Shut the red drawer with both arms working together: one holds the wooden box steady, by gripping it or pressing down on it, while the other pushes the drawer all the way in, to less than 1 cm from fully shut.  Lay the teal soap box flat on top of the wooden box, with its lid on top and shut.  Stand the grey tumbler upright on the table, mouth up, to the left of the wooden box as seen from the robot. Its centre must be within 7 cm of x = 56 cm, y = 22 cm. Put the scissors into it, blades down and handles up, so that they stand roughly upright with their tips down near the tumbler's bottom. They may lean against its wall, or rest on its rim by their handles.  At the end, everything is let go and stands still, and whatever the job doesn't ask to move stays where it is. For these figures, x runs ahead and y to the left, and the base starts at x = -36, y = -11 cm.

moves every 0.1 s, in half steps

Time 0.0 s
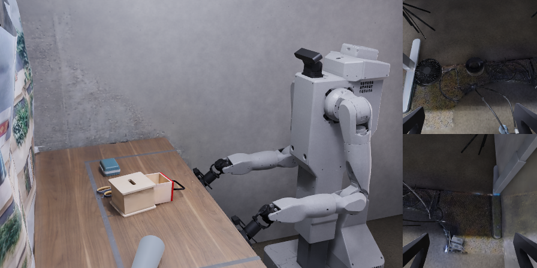C520 R487785800424563483466485593090e632753840 L531784664426561472472511596089e673753718 E500534

E500617
R500504500 E500617
R500504500 L501504503 E500576
R502504501 E500518
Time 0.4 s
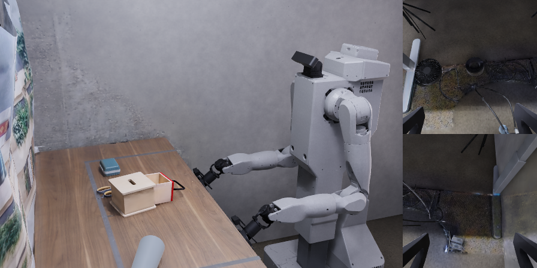C520 R487785800424563483466485593090e632753840 L531784664426561472472511596090e673753718 E500555

R502504501
R503504499
R500490500e501486498 L500488500e500486500
R500476500e500472500 L500474500e500472500
R501462498e500460500 L500460500e500460500
R501456498e500456500 L500454500e500456500
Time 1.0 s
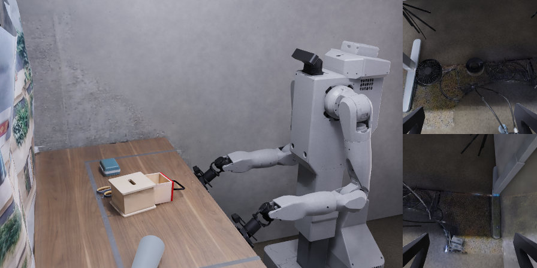C520 R487781800424563483466485593090e632749840 L532780664426561472472511596090e673749718 E500555

R500454500e500456500 L500454500e500456500
R500454500e500456500 L500454500e500454500
R500454500e501454498 L500454500e500454500
R500456500e500454500 L500454500e500454500
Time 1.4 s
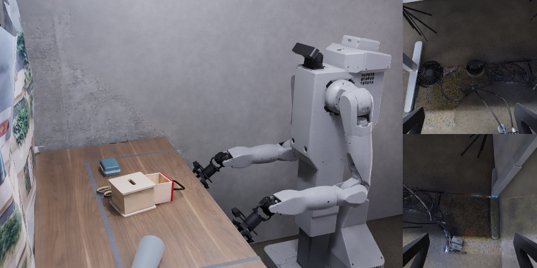C520 R487774800424563483466485593090e632742840 L532773664426561472472511596090e673742718 E500555

R501456498e501454498 L500456500e500454500
R501456498e501456498 L500456500e500454500
R502454501e500456500 L500454500e500454500
R502454501e502456501 L500454500e500454500
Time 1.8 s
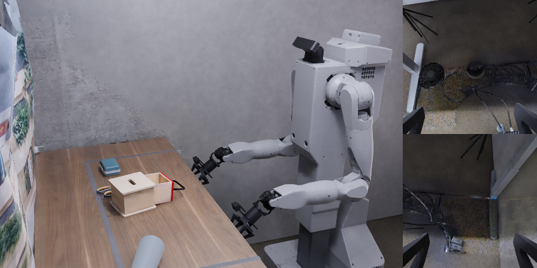C520 R487767800424563483466485593090e632735840 L532766664426561472472511596090e673735718 E500555

R500456500e500454500 L500454500e500454500
R500456500e501454498 L499456502e500454500
R500456500e500454500 L499454502e500454500
R501454498e500456500 L500454500e500456500
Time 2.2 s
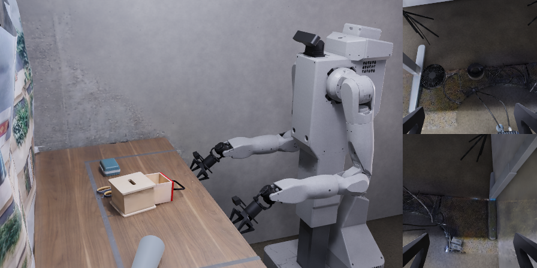C520 R487760800424563483466485593090e632728840 L532759664426561472472511596090e673728718 E500555

R501454498e501456498 L500454500e500456500
R500456500e500454500 L500456500e500454500
R501456498e500454500 L500454500e500454500
R500454500e500454500 L500454500e500454500
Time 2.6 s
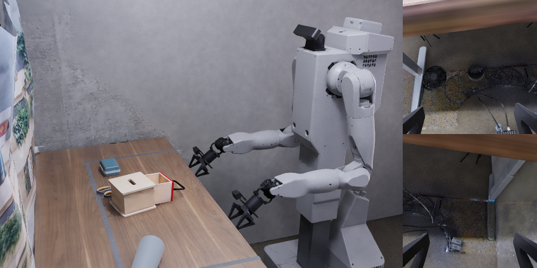C520 R487753800424563483466485593090e632721840 L532752664426561472472511596090e673721718 E500555

R502456501e500454500 L500454500e500454500
R502456501e500454500 L500456500e500454500
R500456500e500456500 L500456500e500454500
R500454500e500456500 L500454500e500456500
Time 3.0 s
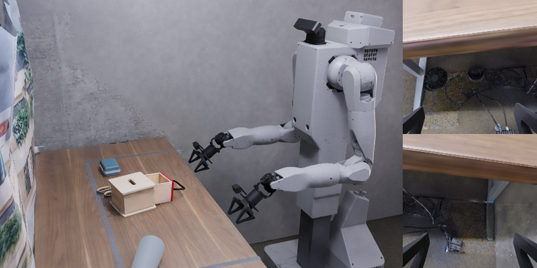C520 R487746800424563483466485593090e632714840 L532745664426561472472511596090e673714718 E500555

R500454500e500456500 L500454500e500456500
R500456500e500454500 L501456498e500454500
R500456500e501454498 L500454500e500454500
R500456500e501454498 L500454500e500454500
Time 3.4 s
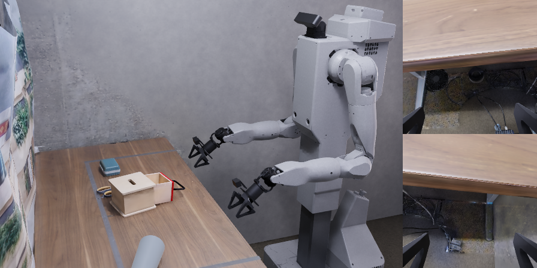C520 R487739800424563483466485593090e632707840 L532738664426561472472511596090e673707718 E500555

R501454498e500454500 L500454500e500454500
R501454498e500454500 L500454500e500454500
R502456501e502456501 L500454500e500454500
R502456501e500456500 L500454500e500456500
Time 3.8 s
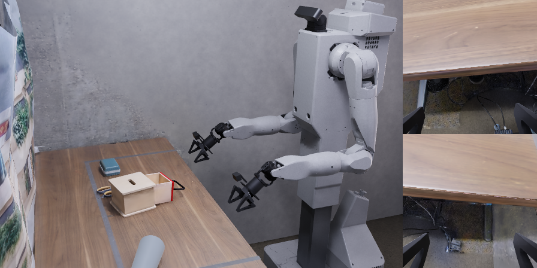C520 R487732800424563483466485593090e632700840 L532731664426561472472511596090e673700718 E500555

R500456500e500456500 L500456500e500456500
R500456500e501454498 L500456500e500454500
R500454500e501454498 L500454500e500454500
R501454498e500454500 L500454500e500454500
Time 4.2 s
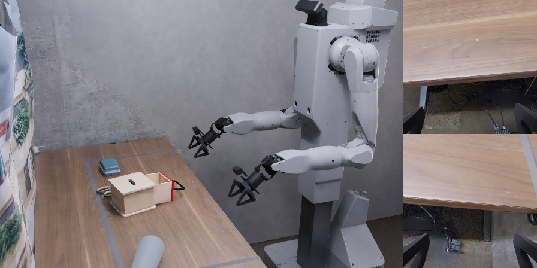C520 R487725800424563483466485593090e632693840 L532724664426561472472511596090e673693718 E500555

R501456498e500454500 L500454500e500454500
R501456498e501454498 L499454502e500454500
R500456500e500454500 L499454502e500454500
R500454500e500456500 L500456500e500456500
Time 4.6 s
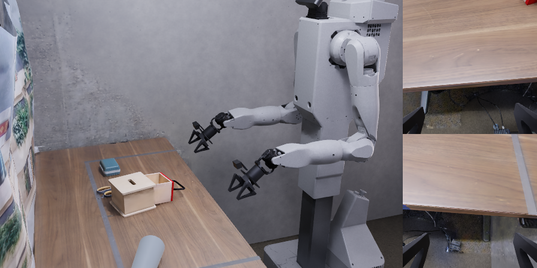C520 R487718800424563483466485593090e632686840 L532717664426561472472511596090e673686718 E500555

R502454501e500456500 L501456498e500456500
R502456501e502456501 L500456500e500456500
R501456498e501454498 L500454500e500454500
R500456500e501454498 L500454500e500454500
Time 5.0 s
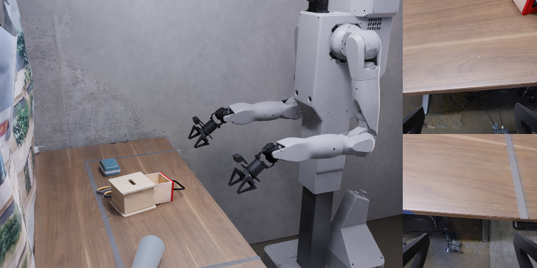C520 R487711800424563483466485593090e632679840 L532710664426561472472511596090e673679718 E500555

R500454500e500454500 L499454502e500454500
R501468498e500466500 L499466502e500466500
R501482498e500482500 L500482500e500482500
R500494500e500492500 L500494500e500492500
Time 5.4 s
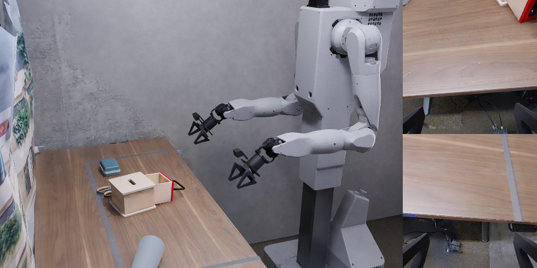C520 R487707800424563483466485593090e632674840 L531705664426561472472511596090e673675718 E500555

Re500496500 Le500496500
Re501496498 Le500496500
Re502496501 Le500496500
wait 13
R512498502504492499460 L496494518500504500460
R524498504511484499460 L492490535502510501460
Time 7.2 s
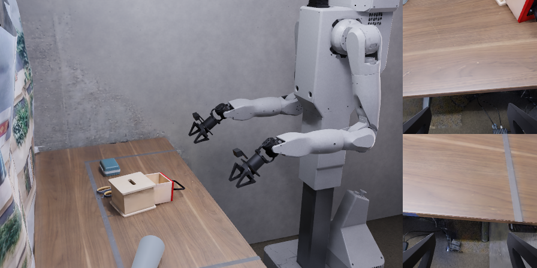C520 R487706800425564481463484592066e632674844 L531705667426561473474510596066e673674718 E500555

R542498514519472500460 L486486561502516501460
R555502518526464498479 L483482570501518503460
R564504523530460497495 L481480582502522501461
R565502528532456500500 L481480590504524501477
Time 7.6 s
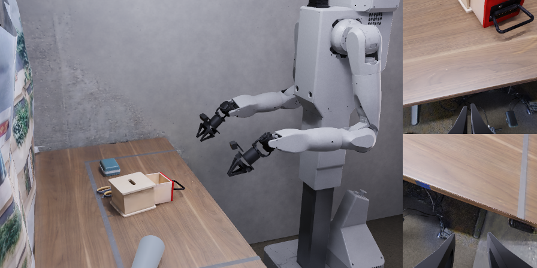C520 R497707801431568474443472578034e633670862 L527702682422561485488508599002e674674717 E500555

R568500525532454500500e492446632 L479478590504526501500
R572500524534450499500e486438632 L478478585501524503500
R575500523534448499500e480430630 L474476586501524503500
R577498521534448499500e472422628 L473474588503524503500
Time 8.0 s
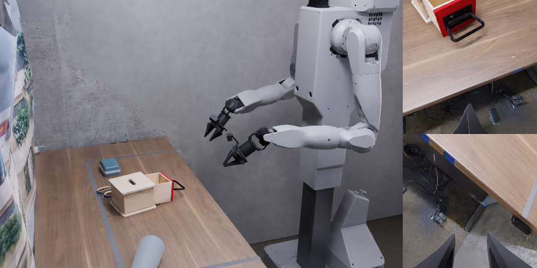C520 R509707803440574469425461554034e630661881 L522700702421561501505505600000e673674716 E500555

R578500524536446499500e465416623 L470472589503524503500
R581500523536444499500e462410616 L472472585501524503500
R582500525538442500500e458406608 L471474587501524503500
R584498526538442500500e452404600 L471474587503524503500
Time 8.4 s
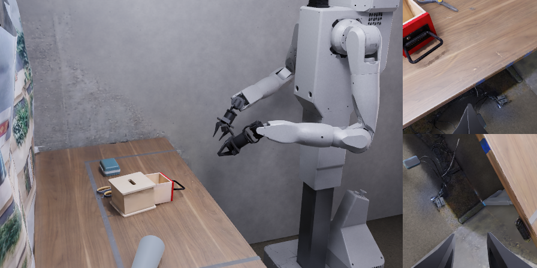C520 R521708804450580467414455522034e625649898 L517695721421559516523503597000e668674714 E500555

R582498525539442498500e450406589 L469474587503524503500
R582498525539442498500e447408577 L469476587501524503500
R577496523536444499500e449414565 L469476587501526503500
R566492522534448501500e451422551 L469474587503526503500
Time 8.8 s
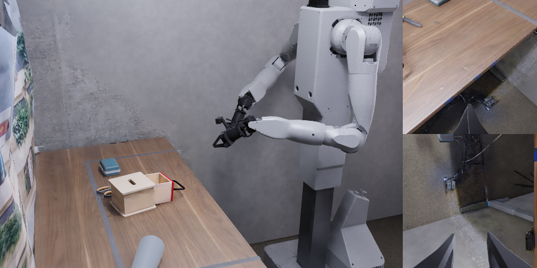C520 R539711808464589471411458481034e618636910 L512692740425558532540501592000e661673713 E500555

R551486519528454503500 L469476580503522503500
R546488515525458502500 L471476575503520503500
R535490509518468502500 L477478564503516503500
R500500500500500500500 L500500500500500500500
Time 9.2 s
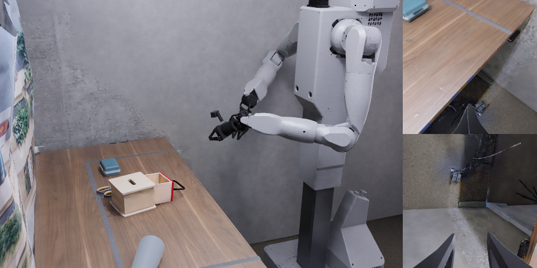C520 R548712809470592475417462460034e614630914 L508688754429556542551500586000e653673713 E500555

R500500500500500500500 L500500500500500500500
R463486503498502506500 L504506501
R477492501 L499502510
R488496498 L499496504
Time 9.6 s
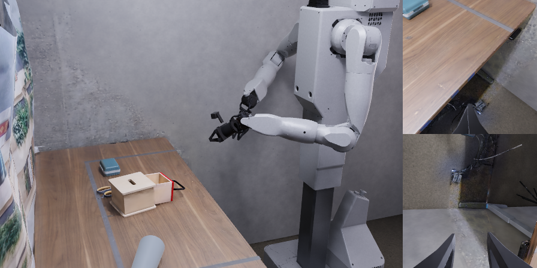C520 R546711809469592475417461459034e614630913 L509690753429557541551500586000e654673713 E500555

R499496497 L497494501
L498494499
L498494499
L499496502 B503504501
L499496502 B507507501
B510511500
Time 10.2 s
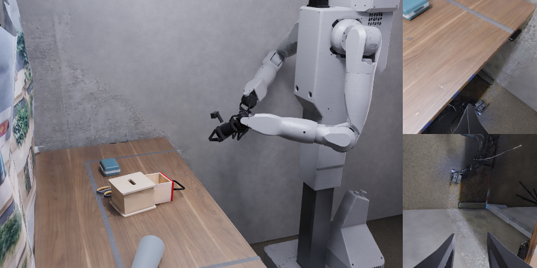C520 R546711809469592475417461459034e614630913 L508690752429557541551500586000e653673712 E500555

B513514500
B513515500
B514515500
B514515500
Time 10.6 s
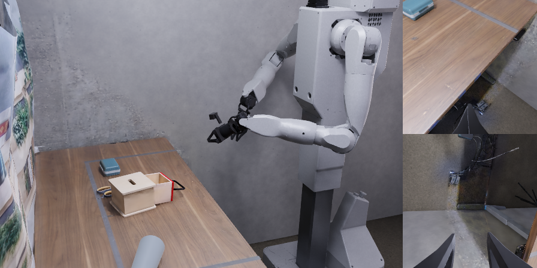C520 R544711804469592475418461459034e612630908 L506690748429557541551500586000e651673708 E500555

B514515500
B514515500
B513515500
B513515500
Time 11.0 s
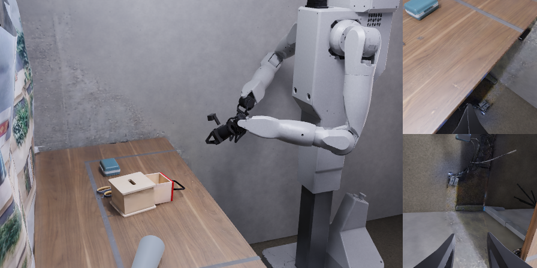C520 R542711799469592475418461459034e610630904 L504690743429557541551500586000e649673703 E500555

B513515500
B513515500
B514515500
B514515500
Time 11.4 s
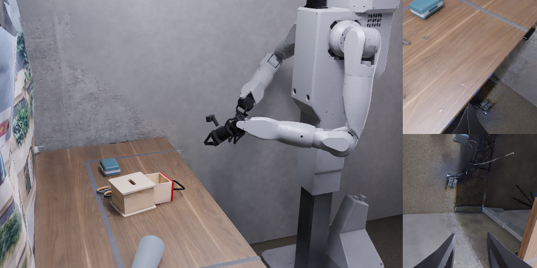C520 R540711795469592475418461459034e608630899 L502690739429557541551500586000e648673699 E500555

B514515500
B514515500
B514515500
B513515500
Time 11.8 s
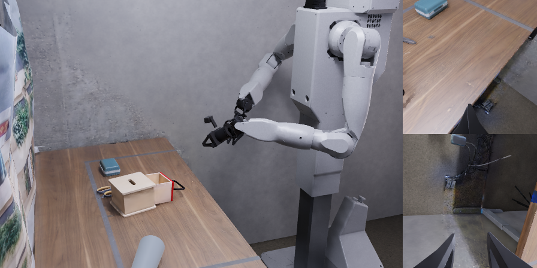C520 R538711790469592475418461459034e606630895 L500690734429557541551500586000e645673694 E500555

B513515500
B513515500
B514515500
B514516500
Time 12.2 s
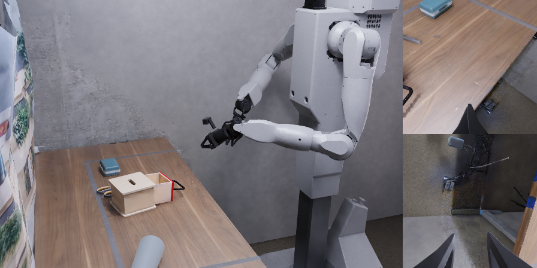C520 R536711786469592475418461459034e604630890 L498690730429557541551500586000e644673690 E500555

B514516500
B514516500
B514515500
B513515500
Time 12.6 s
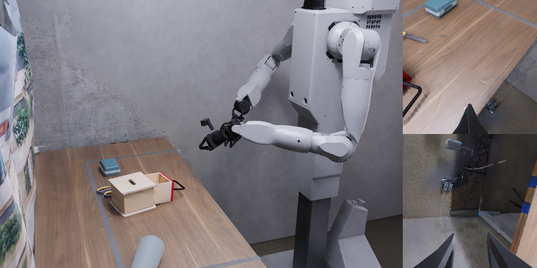C520 R534711781469592475418461459034e602630886 L496690725429557541551500586000e642673685 E500555

B513515500
B513515500
B514515500
B514515500
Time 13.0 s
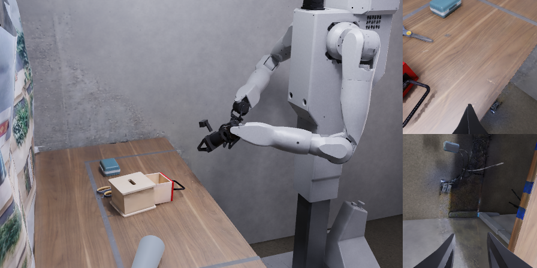C520 R532711777469592475418461459034e600630881 L494690721429557541551500586000e640673681 E500555

B514515500
B514515500
B513515500
B513515500
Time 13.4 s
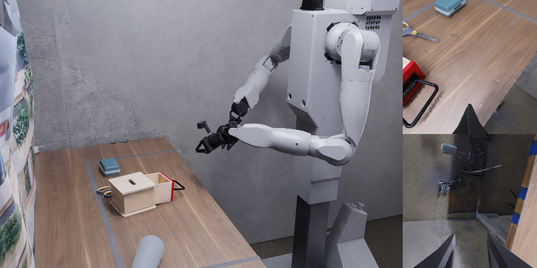C520 R530711772469592475418461459034e598630877 L492690716429557541551500586000e638673676 E500555

B513515500
B514515500
B514515500
B514515500
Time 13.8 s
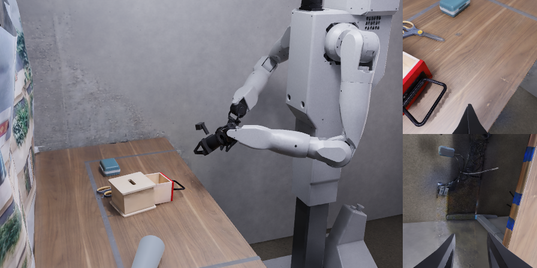C520 R528711768469592475418461459034e596630873 L491690712429557541551500586000e636673672 E500555

B514515500
B513515500
B513515500
B513516500
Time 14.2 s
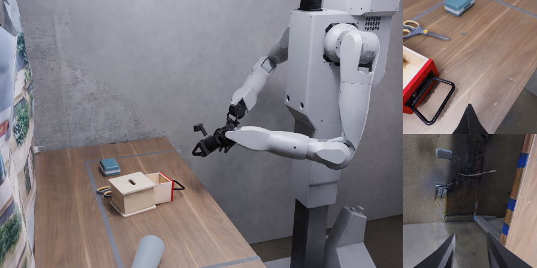C520 R526711763469592475418461459034e594630868 L489690707429557541551500586000e634673667 E500555

B514516500
B514516500
B514515500
B514515500
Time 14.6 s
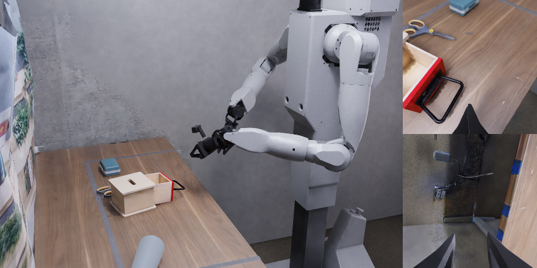C520 R524711758469592475418461459034e592630863 L487690702429557541551500586000e632673662 E500555

B514515500
B513515500
B513515500
B513515500
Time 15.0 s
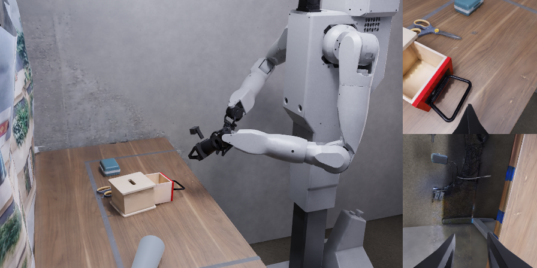C520 R522711754469592475418461459034e590630859 L485690698429557541551500586000e630673658 E500555

B514515500
B514515500
B514515500
B514515500
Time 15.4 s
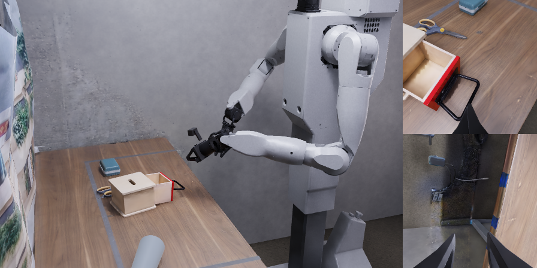C520 R520711749469592475418461459034e588630854 L483690693429557541551500586000e628673653 E500555

B513515500
B513515500
B513515500
B514515500
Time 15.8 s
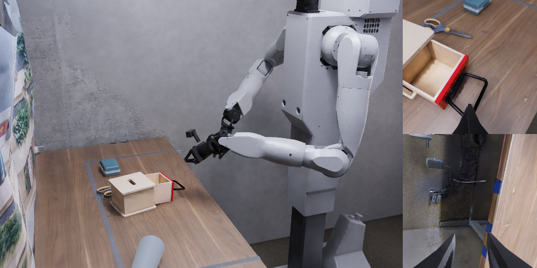C520 R518711745469592475418461459034e586630850 L481690689429557541551500586000e626673649 E500555

B514515500
B514515500
B514515500
B514515500
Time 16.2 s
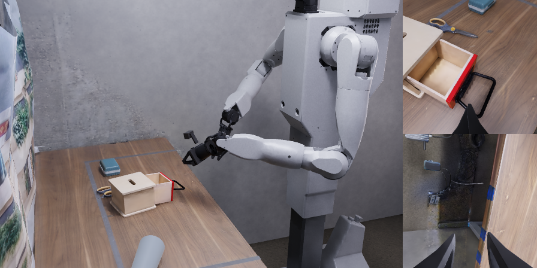C520 R516711740469592475418461459034e584630845 L479690684429557541551500586000e624673644 E500555

B513515500
B513516500
B513516500
B514515500
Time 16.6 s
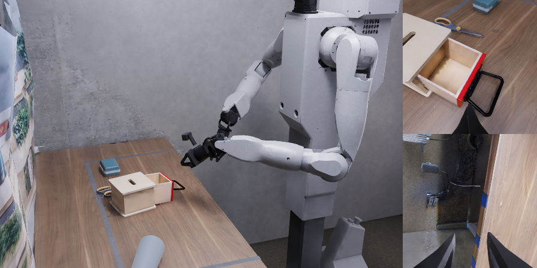C520 R514711736469592475418461459034e583630841 L477690680429557541551500586000e622673640 E500555

B514515500
B514515500
B514515500
B513515500
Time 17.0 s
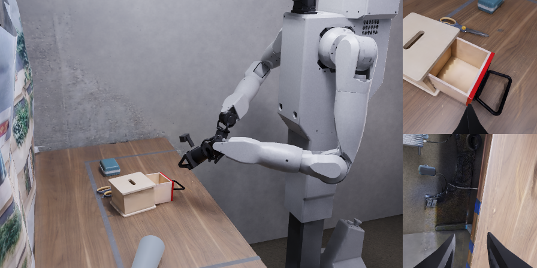C520 R512711731469592475418461459034e580630836 L475690675429557541551500586000e620673635 E500555

B513515500
B513515500
B514515500
B514515500
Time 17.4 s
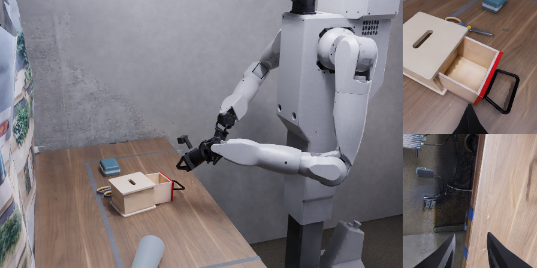C520 R510711727469592475418461459034e579630831 L473690671429557541551500586000e618673631 E500555

B514515500
B514516500
B514516500
B513516500
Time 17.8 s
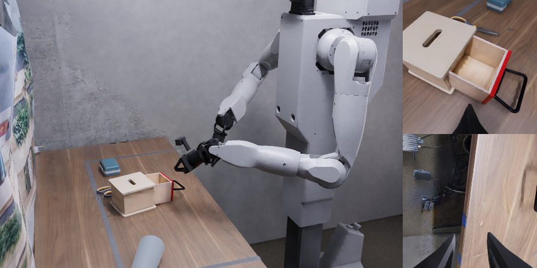C520 R508711722469592475418461459034e576630827 L471690666429557541551500586000e616673626 E500555

B513515500
B515512500
B517509500
B518507500
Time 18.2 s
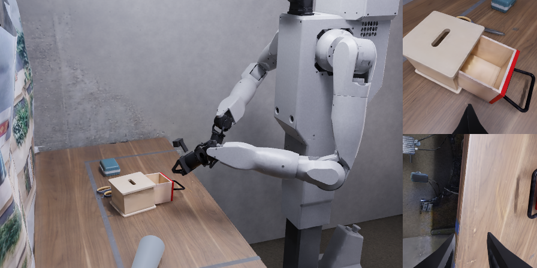C520 R506711718469592475418461459034e574630823 L468690662429557541551500586000e614673622 E500555

B519506500
B519506500
B519505500
B519505500
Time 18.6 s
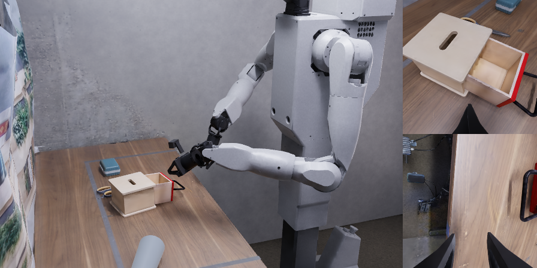C520 R502711716469592475418461459034e570630820 L464690659429557541551500586000e610673619 E500555

B519505500
B519505500
B519505500
B519505500
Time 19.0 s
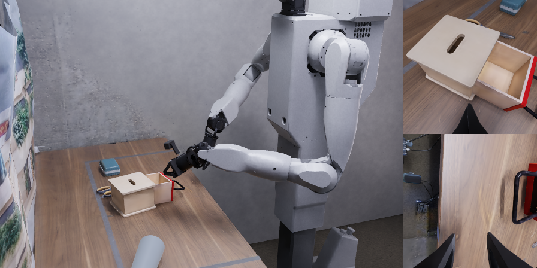C520 R498711713469592475418461459034e566630818 L460690657429557541551500586000e606673617 E500555

B519505500
B519505500
B519505500
B519505500
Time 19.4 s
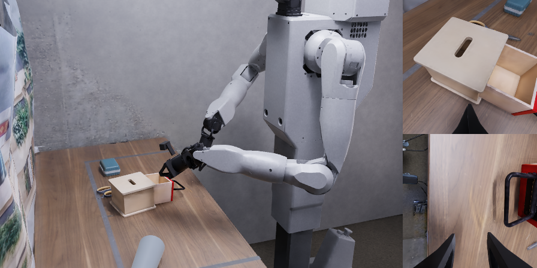C520 R494711711469592475418461459034e562630815 L456690654429557541551500586000e601673615 E500555

B519505500
B519505500
B519505500
B520506500
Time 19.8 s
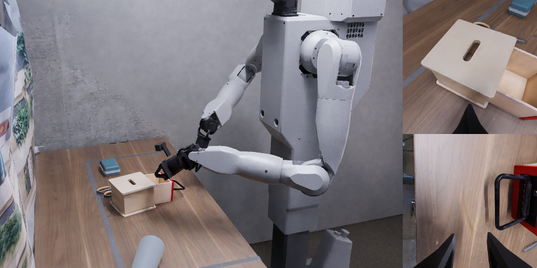C520 R489711708469592475418461459034e558630813 L452690652429557541551500586000e597673612 E500555

B520506500
B520506500
B519505500
B519505500
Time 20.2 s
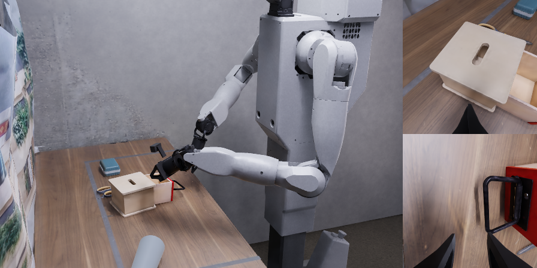C520 R485711706469592475418461459034e553630810 L448690649429557541551500586000e593673609 E500555

B519505500
B514504500
B510503500
B505502500
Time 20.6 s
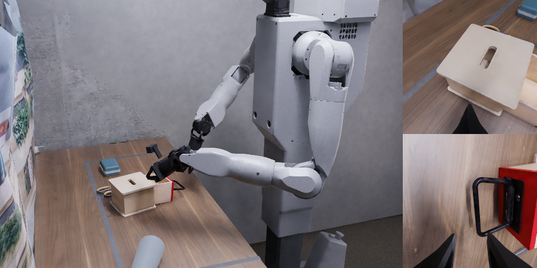C520 R482711704469592475418461459034e550630808 L445690647429557541551500586000e590673608 E500555

hold
hold
hold
R489516494504496499500 L485506508
R478532489509490499500 L468514515500502500500
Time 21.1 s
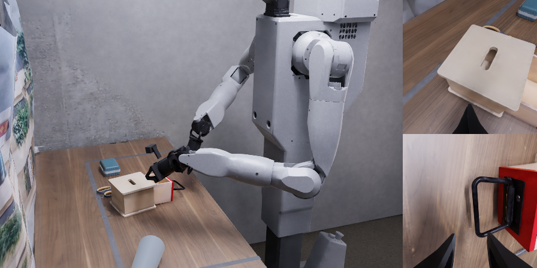C520 R481713704470592476418462457034e549631807 L443691648429557542551500586000e588672608 E500555

R468538483510490501500 L449520525500504500500
R467536479508490501500 L441518531
R473532480504494501500 L437518532501504503500
R477528486 L438520534501506503500
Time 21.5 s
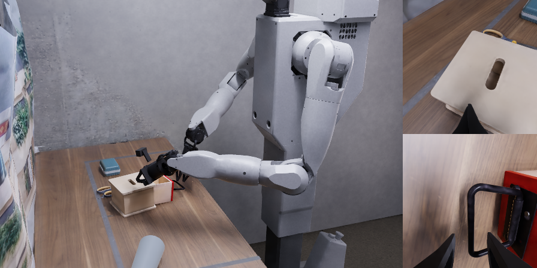C520 R476720701471593479421464451034e546637801 L432696653430556544553500585000e578670612 E500555

R484528491 L446518529
R492532491 L452514524
R494518492 L472504516
R497504495 L488496511
